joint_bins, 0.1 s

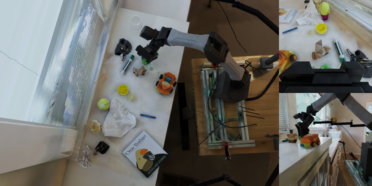R joints -10 134 109 -45 -41 -62, 514 -6 22, 36 60 -71, 86 -51 0, 30. Camera 449 404 1380, 4 -17 -99, -97 -22 -1

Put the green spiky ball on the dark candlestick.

127 128 139 128 130 138 72
